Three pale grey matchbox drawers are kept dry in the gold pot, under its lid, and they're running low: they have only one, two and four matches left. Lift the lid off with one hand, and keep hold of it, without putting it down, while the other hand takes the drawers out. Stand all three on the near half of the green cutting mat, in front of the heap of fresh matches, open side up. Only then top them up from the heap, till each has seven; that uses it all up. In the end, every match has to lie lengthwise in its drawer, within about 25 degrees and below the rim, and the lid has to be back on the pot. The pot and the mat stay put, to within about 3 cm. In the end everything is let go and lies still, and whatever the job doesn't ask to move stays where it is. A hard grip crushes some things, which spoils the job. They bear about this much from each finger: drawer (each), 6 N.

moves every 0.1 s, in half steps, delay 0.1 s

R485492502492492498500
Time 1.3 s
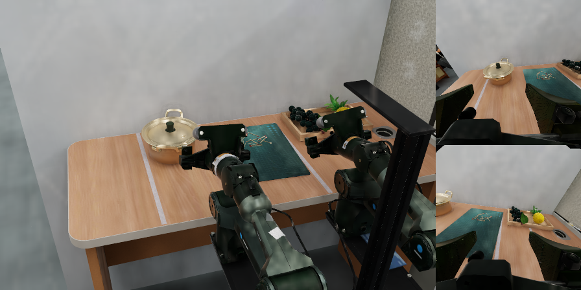C532 R571651501476535591595488530100 L492646477466526590594511532100

R471484506482484497500
R450470513474476495500
R438458521471472494500
R430458527471472492500
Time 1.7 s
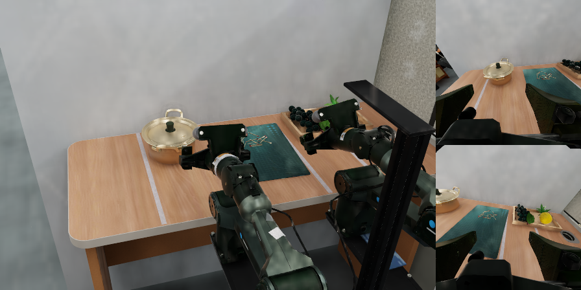C532 R566649502469545584591489540100 L492646477466526590594511532100

R424460532472474490500
R440472526479480492500
R440476528481484492460
R435480531482482491460
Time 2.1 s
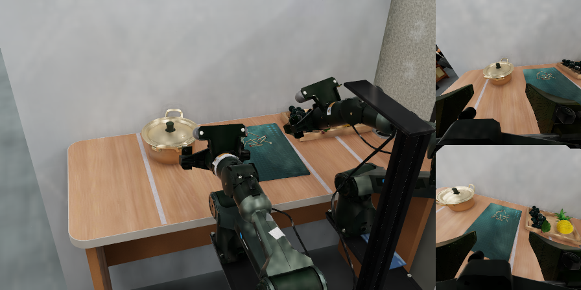C532 R554644506460559570584493554093 L492646477466526590594511532100

R424478532480480490466
R422480533482482491485
R418486532484482491494
R416490532484484491500
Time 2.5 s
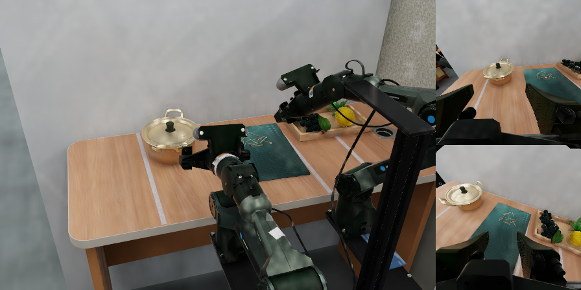C532 R542641511457568559577494563052 L492646477466526590594511532100

R441492523489488495500
R442496521489490495500
R433496522490490493500
R417498526490486493500
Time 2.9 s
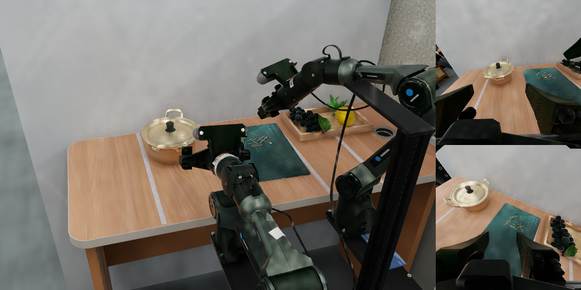C532 R531641515456575550572496569051 L492646477466526590594511532100

R441498518493492496500
R441500518493492494500
R432502518492492493500
R419504522492490491500
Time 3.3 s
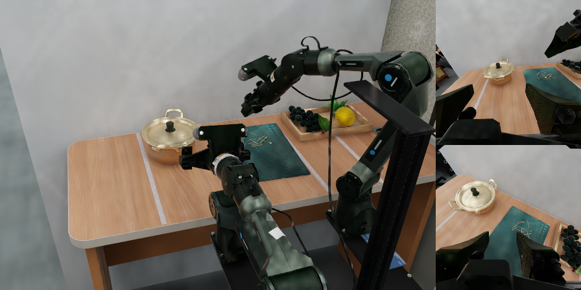C532 R520642518456579543568498574051 L492646477466526590594511532100

R443502517495492494500
R442506514495492494500
R433508516495492494500
R418510518493490494500
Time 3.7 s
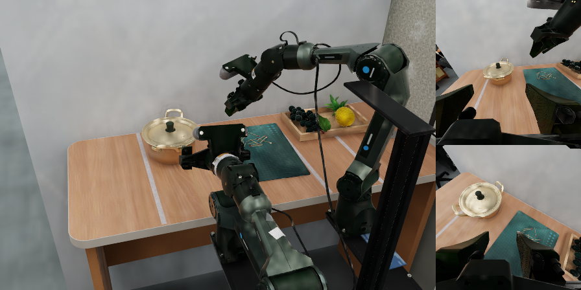C532 R509643521457582537564499577051 L492646477466526590594511532100

R440506512495494494500
R441508510495494494500
R433510510495494494500
R419514512495492494500
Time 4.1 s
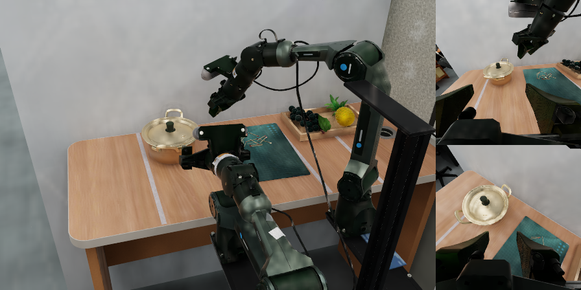C532 R497645522458585533560499580051 L492646477466526590594511532100

R441512508497494495500
R441512508497494495500
R435512508497494497500
R431514509497494497500
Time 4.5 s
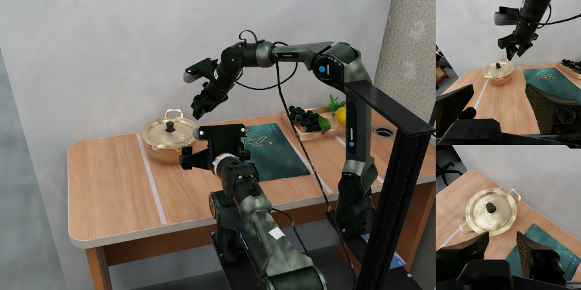C532 R486648524459586529557500582051 L492646477466526590594511532100

R443512504
R451510503499496498500
R458508502
R464506502
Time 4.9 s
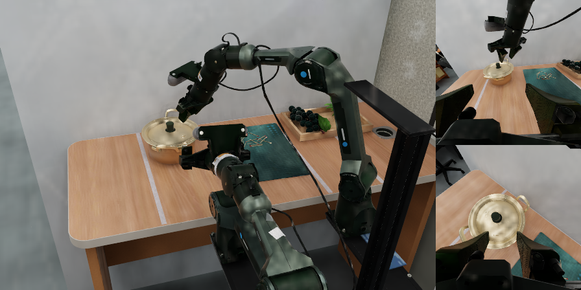C532 R477651524459587526554500584051 L492646477466526590594511532100

R470504502499498498500
R476502503
R480500505
R482502503
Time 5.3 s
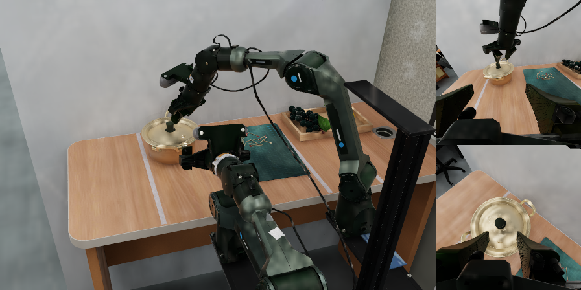C532 R472652524460588525554501584051 L492646477466526590594511532100

R482502503
R482502503
R486500504
R493498504
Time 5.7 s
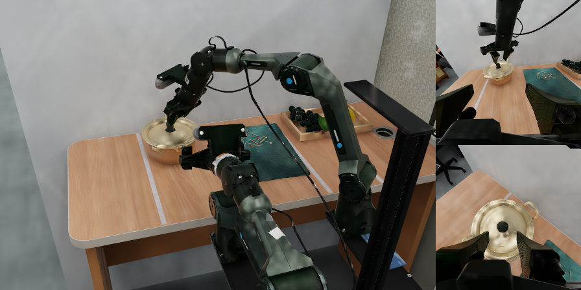C532 R469653524460588524553501585051 L492646477466526590594511532100

R497496503
R499494504
R499494504
R497494503
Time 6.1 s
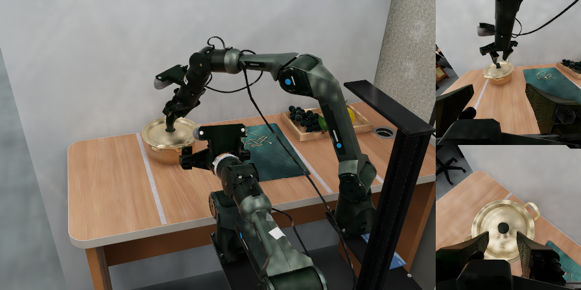C532 R468653524460588524553501585051 L492646477466526590594511532100

R497496503
R499500502
hold
hold
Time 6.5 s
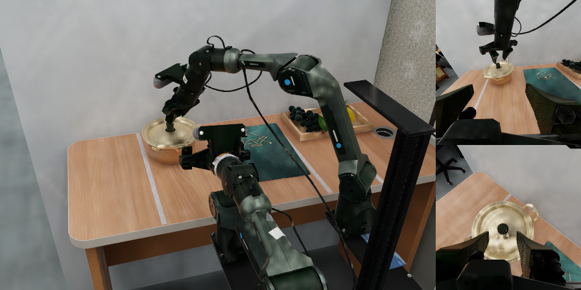C532 R468653525460588525553500585051 L492646477466526590594511532100

R493512502500498500500
R486524504
R477540508
R469546512501496502500
R470538510
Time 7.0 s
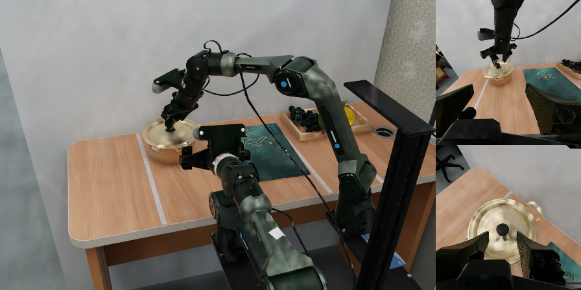C532 R467658525461589524553500585051 L492646477466526590594511532100

R474526509503498505500
R481508507503498505500
R486496504502498507500
R491498502
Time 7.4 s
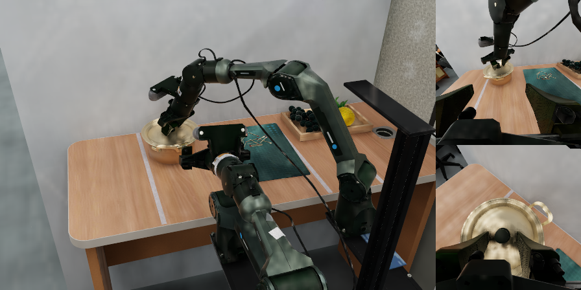C532 R464663526461589524553500585051 L492646477466526590594511532100

R491498502
R494498500501498502492
R494498500501498502492
R496498501501498502485
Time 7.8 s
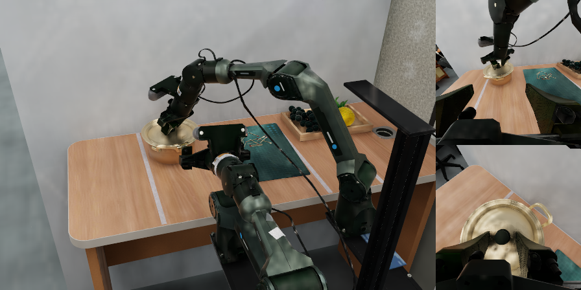C532 R464663527460589524552500585045 L492646477466526590594511532100

R496498501499498502485
R498500499499500502485
R498500499500500500485
R500500500500500500485
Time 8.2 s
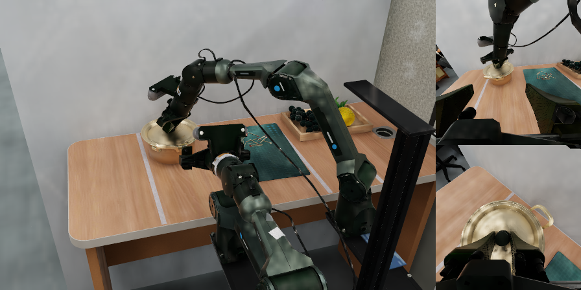C532 R463662527459588524551500586024 L492646477466526590594511532100

R502504499498502499487
R502502499498502499492
R502502499498500499492
R503490497499500498492
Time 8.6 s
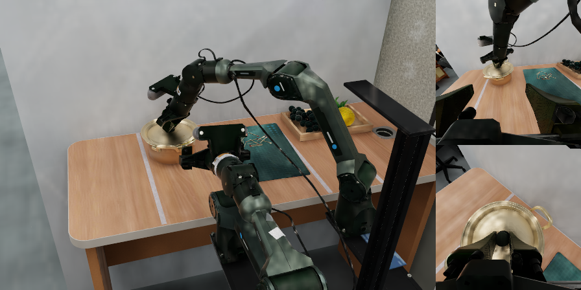C532 R463662527459588525551500586022 L492646477466526590594511532100

R505478497
R510450501
R513422506
R511424505
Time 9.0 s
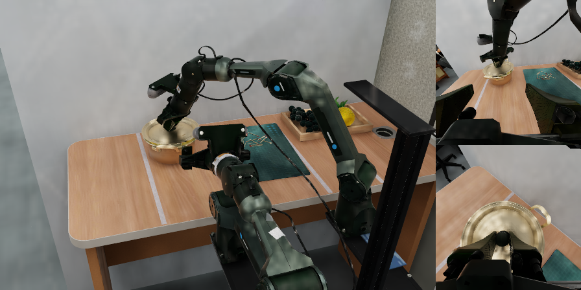C532 R464660526461589523552500586022 L492646477466526590594511532100

R536432521501508502490
R559444534503516503490
R562458537501518502490
R572470540502520501490 L497496503492498498500
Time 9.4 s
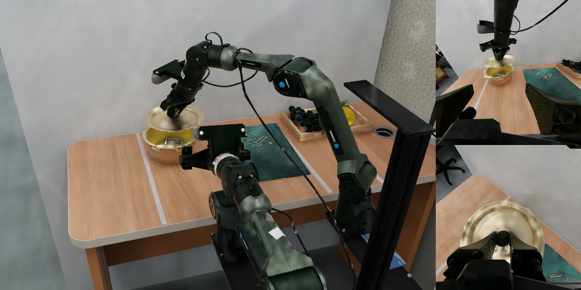C532 R468650528460588525554501584022 L492646477466526590594511532100

R577480543502520501490 L493494508483498493500
R584482547502522501490 L493490510478498491500
R562482539504516501490 L495490509484498491500
R562478539506516502490 L492494512480496490500
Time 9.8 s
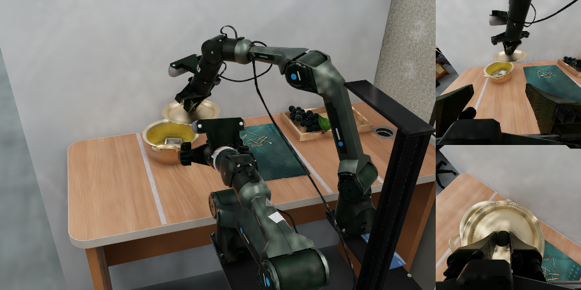C532 R480649534464589527563502578022 L492644478466534588594511532100

R567478540506516502490 L489496518477496487500
R580478546505520504490 L488494521473494486500
R563480541505516504490 L489494516480496490500
R564480539506516502490 L488496519479494488492
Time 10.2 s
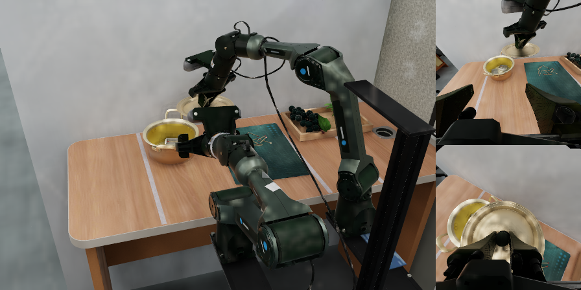C532 R490647539467589530570502572022 L490643481467546583594510532100

R570480539506518502490 L485498525475494486492
R581478542506520502490 L483498530473494486485
R567480536506516502490 L485498523480496490485
R567480534506516502490 L486502525479496488485
